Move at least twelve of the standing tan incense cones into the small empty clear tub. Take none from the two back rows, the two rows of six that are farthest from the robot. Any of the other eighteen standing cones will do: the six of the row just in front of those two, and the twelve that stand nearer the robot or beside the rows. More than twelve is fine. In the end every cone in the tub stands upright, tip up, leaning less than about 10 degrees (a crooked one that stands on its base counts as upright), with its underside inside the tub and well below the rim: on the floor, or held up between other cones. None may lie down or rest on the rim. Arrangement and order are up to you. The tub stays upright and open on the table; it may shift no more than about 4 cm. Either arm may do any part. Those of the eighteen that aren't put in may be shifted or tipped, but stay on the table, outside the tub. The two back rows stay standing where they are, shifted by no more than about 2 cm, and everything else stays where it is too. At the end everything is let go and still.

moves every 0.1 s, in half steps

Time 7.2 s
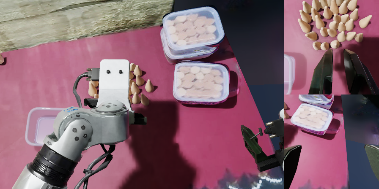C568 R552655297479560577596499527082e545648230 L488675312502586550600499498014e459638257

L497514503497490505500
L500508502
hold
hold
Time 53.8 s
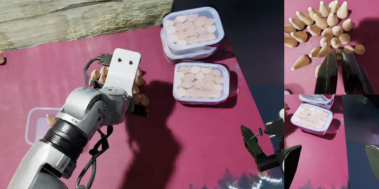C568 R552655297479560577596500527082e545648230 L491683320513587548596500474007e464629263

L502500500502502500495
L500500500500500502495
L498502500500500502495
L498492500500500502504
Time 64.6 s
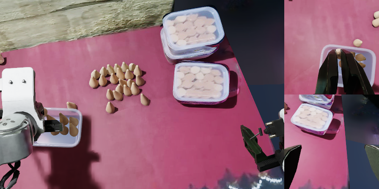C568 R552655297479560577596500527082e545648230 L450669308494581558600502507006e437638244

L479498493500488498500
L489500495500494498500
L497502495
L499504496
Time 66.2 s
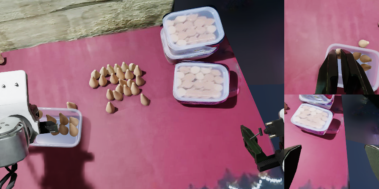C568 R552655297479560577596500527082e545648230 L448671307493581559599500511006e436639242

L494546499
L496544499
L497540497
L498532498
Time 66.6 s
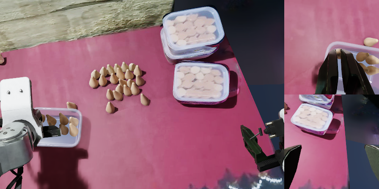C568 R552655297479560577596500527082e545648230 L447678307493581559599500511006e437640241

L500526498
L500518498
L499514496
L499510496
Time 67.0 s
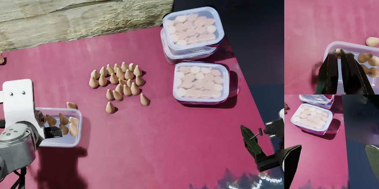C568 R552655297479560577596500527082e545648230 L447680308493581559599500511006e437640241

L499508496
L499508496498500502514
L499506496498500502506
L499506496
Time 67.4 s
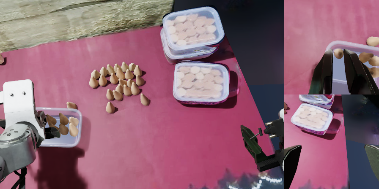C568 R552655297479560577596500527082e545648230 L447680308493581558599501512013e437640241

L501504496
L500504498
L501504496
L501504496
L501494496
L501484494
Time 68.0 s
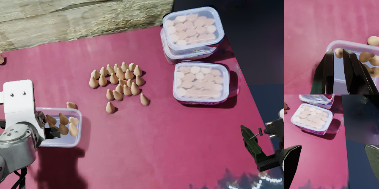C568 R552655297479560577596500527082e545648230 L447680307492581558599501511012e437640241

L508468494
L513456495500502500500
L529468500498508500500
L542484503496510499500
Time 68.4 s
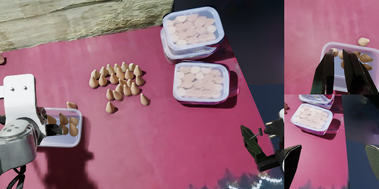C568 R552655297479560577596500527082e545648230 L450674308493581559600502509012e438640243

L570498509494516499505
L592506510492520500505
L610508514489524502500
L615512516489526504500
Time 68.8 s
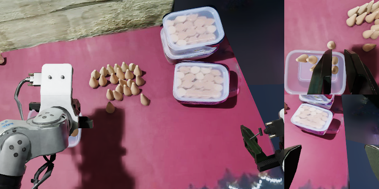C568 R552655297479560577596500527082e545648230 L468672311502582557600500497016e446639250

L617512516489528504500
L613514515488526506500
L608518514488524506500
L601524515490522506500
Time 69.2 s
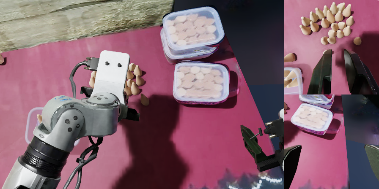C568 R552655297479560577596500527082e545648230 L490673315511585551598499480016e459635259

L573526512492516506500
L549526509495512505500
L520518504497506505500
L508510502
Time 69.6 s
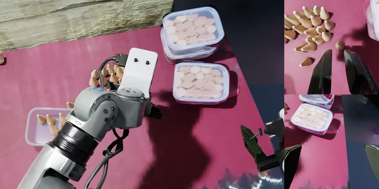C568 R552655297479560577596500527082e545648230 L498677317512587547597500474016e466631263

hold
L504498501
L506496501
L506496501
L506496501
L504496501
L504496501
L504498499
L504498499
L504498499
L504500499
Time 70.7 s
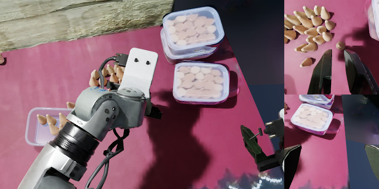C568 R552655297479560577596500527082e545648230 L498677317512587547597501474016e467630263

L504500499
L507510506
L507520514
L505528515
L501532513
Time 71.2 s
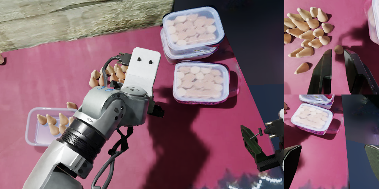C568 R552655297479560577596500527082e545648230 L500680318513587547596500474016e469629263

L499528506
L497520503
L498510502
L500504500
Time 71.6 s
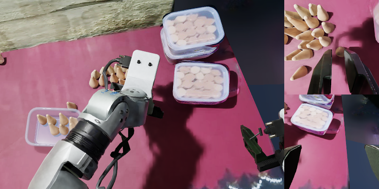C568 R552655297479560577596500527082e545648230 L499683319512587548597501474016e471628263

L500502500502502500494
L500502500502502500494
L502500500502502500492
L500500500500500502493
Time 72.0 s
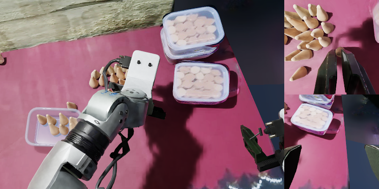C568 R552655297479560577596500527082e545648230 L500683319513587548597500474007e471629263

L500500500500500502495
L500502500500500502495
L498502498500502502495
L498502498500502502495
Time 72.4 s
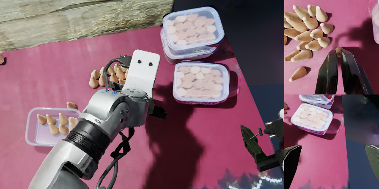C568 R552655297479560577596500527082e545648230 L500683319513587548597500474006e471628264

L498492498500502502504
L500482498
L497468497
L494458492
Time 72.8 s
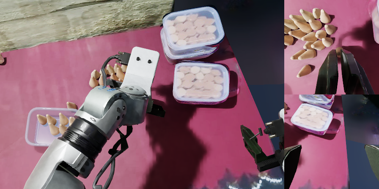C568 R552655297479560577596500527082e545648230 L498679319511587548596502474006e469629264

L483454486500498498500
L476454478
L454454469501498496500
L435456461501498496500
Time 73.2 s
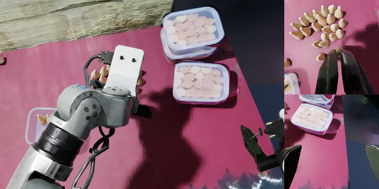C568 R552655297479560577596500527082e545648230 L490673315509587548597503477006e460632261

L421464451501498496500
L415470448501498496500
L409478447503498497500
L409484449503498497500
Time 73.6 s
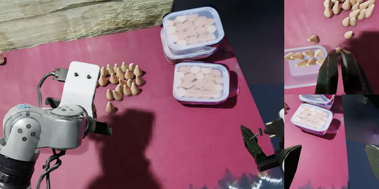C568 R552655297479560577596500527082e545648230 L472670306507588548598503481006e447637253

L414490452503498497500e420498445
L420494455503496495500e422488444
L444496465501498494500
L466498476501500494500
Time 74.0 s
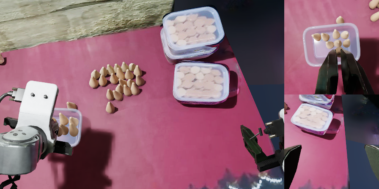C568 R552655297479560577596500527082e545648230 L458670299506587549599502483006e436637244

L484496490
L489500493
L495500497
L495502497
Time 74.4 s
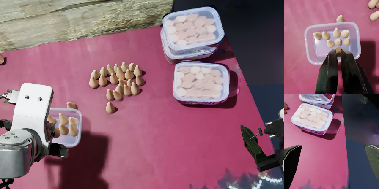C568 R552655297479560577596500527082e545648230 L457669298508587549598501483006e434636243

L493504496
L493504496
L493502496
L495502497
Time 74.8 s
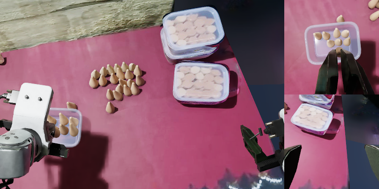C568 R552655297479560577596500527082e545648230 L457669298508587549598501483006e434637243

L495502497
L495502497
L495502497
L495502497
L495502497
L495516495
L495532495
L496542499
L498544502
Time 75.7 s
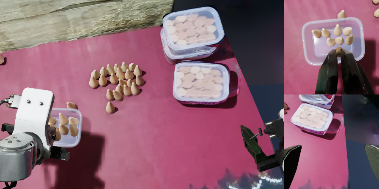C568 R552655297479560577596500527082e545648230 L457674298508587549599501483006e435638241

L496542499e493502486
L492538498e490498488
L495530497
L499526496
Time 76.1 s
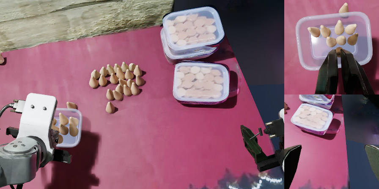C568 R552655297479560577596500527082e545648230 L457679298508587549598501483006e434638239

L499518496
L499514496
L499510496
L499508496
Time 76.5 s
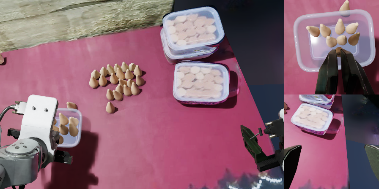C568 R552655297479560577596500527082e545648230 L457681298507587550599501483006e434639239

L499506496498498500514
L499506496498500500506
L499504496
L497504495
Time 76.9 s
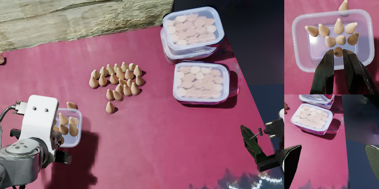C568 R552655297479560577596500527082e545648230 L457681298508587549598501483012e434639239

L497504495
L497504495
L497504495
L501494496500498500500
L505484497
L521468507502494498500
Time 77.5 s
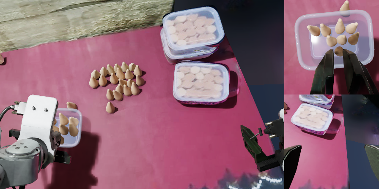C568 R552655297479560577596500527082e545648230 L457679298506586550599502484012e435639240

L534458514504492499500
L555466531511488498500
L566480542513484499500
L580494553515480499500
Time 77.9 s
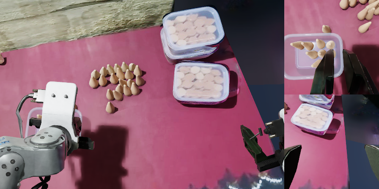C568 R552655297479560577596500527082e545648230 L469673304505583556600500491012e444642245

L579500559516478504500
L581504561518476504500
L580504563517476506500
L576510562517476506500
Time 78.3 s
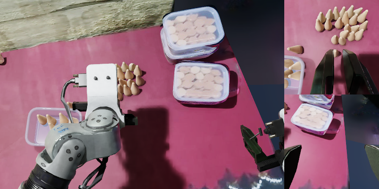C568 R552655297479560577596500527082e545648230 L485673315497577564600500505012e459643252

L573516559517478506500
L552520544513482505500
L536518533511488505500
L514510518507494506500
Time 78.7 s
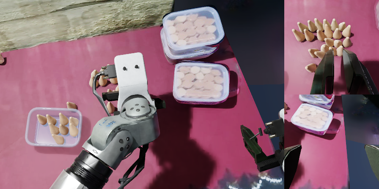C568 R552655297479560577596500527082e545648230 L494677322489572568599500516012e470639256

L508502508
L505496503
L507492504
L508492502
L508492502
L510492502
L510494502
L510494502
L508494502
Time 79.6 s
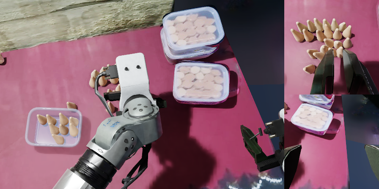C568 R552655297479560577596500527082e545648230 L493677322487572568599502517012e471639256

L508492502
L510492502
L510492502
L510498508
L513504517
L513508517
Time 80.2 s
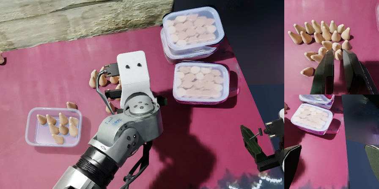C568 R552655297479560577596500527082e545648230 L494678324488572568599501517012e472637257

L510510512
L506506508
L507498506
L509494504
